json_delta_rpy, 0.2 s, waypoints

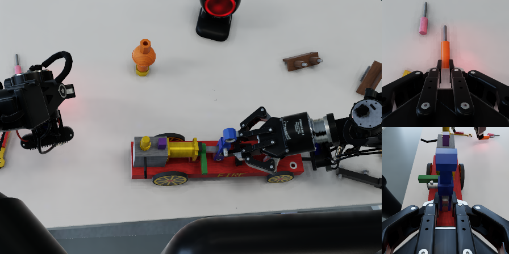R 313 -35 98, 1 87 -50, 100 0 1, 20. L 466 333 30, 49 10 -87, 20 -98 0, 14. Camera 3 197 883, 41 -18 -89, -9 -98 16

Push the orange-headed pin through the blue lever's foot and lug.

{"right": {"position": {"x": 0.2, "y": 0.2, "z": -0.1}, "rotation": {"roll": -0.4, "pitch": 0.5, "yaw": 0.0}, "grip": 0.00}, "left": {"position": {"x": 4.3, "y": 1.2, "z": 19.4}, "rotation": {"roll": -0.1, "pitch": -0.5, "yaw": 0.2}, "grip": 0.00}}
